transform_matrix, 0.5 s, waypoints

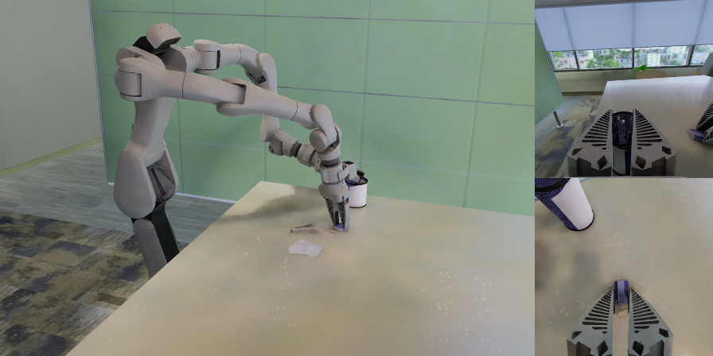R 590 100 20, 13 22 -97, 86 -51 0, 32. L 595 332 113, 96 -11 -26, -13 -99 -3, 44. Camera 967 -1668 838, -32 88 -34, 94 34 0
right matrix: 0.488 0.863 0.129 0.590 0.834 -0.505 0.223 0.100 0.258 -0.001 -0.966 0.020; gripper: 0.032
left matrix: 0.255 -0.127 0.958 0.595 -0.065 -0.991 -0.114 0.332 0.965 -0.033 -0.262 0.113; gripper: 0.044

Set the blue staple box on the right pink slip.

right matrix: 0.489 0.862 0.131 0.590 0.832 -0.506 0.226 0.104 0.261 -0.002 -0.965 0.024; gripper: 0.025
left matrix: 0.256 -0.128 0.958 0.596 -0.066 -0.991 -0.115 0.332 0.965 -0.033 -0.262 0.113; gripper: 0.045
